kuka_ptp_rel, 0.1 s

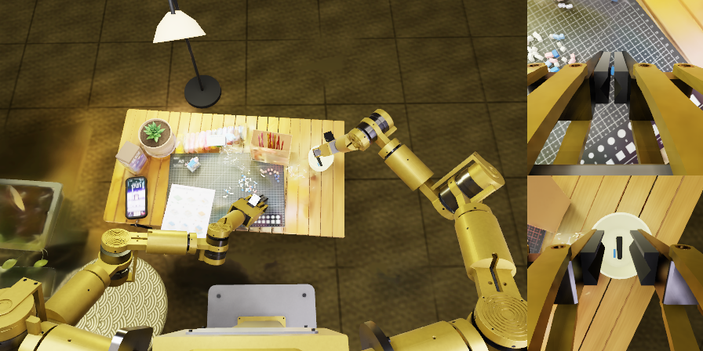R joints -33 65 37 -57 46 72 20, 612 -230 126, 32 12 -94, 34 -94 0, 25. L joints 44 92 5 -63 -15 54 -72, 457 -14 34, 47 -32 -82, -57 -82 0, 3. Camera 71 -33 1379, 34 1 -94, -1 -100 -2

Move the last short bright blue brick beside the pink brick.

R: GRIP(25.7)
L: PTP_REL {A1 0.03, A2 -0.17, A3 0.00, A4 0.11, A5 0.00, A6 -0.28, A7 0.09}
L: GRIP(0.0)
